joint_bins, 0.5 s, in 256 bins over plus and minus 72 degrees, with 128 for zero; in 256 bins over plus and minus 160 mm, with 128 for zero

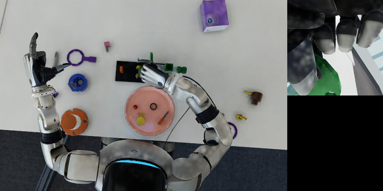R joints -38 -44 39 -9 -94 -32 -11, 326 -9 139, 73 9 -67, 5 -100 -7, 9, tips -9 -87 121, -11 -108 121, -1 -82 78, 13 -84 73, 29 -88 66. L joints 10 37 28 -25 -1 15 1, 305 279 270, 79 -61 4, 48 66 57, 86, tips 8 31 132, 5 148 130, 20 80 83, 32 82 74, 44 86 63. Camera 132 -11 899, 12 2 -99, 13 -99 0

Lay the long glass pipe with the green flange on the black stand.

129 129 130 130 125 131 126 0 128 128 128 128 128 128 128 128 128 128 128 128 128 128 128 128 128 128 128 128 128 128 255 128 128 128 128 128 128 128 128 128 128 128 128 128 128 128
